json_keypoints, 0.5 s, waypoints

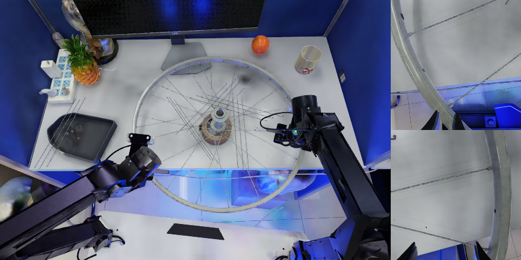R 351 -263 111, 27 -5 -96, -17 -99 0, 43. L 220 183 131, 50 2 -87, -1 -100 -3, 11. Camera 12 -14 886, 40 7 -91, 11 -99 -2
{"right": {"points": [318.0, -256.7, 226.0, 356.0, -231.4, 110.6, 345.4, -293.7, 110.8]}, "left": {"points": [160.8, 180.2, 234.7, 220.2, 167.1, 130.1, 220.6, 198.3, 131.0]}}

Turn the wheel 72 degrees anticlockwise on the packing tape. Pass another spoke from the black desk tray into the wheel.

{"right": {"points": [179.5, -210.2, 227.6, 226.2, -214.1, 112.7, 182.2, -260.4, 114.1]}, "left": {"points": [141.2, 365.4, 218.8, 200.8, 362.2, 113.5, 204.3, 392.2, 119.1]}}
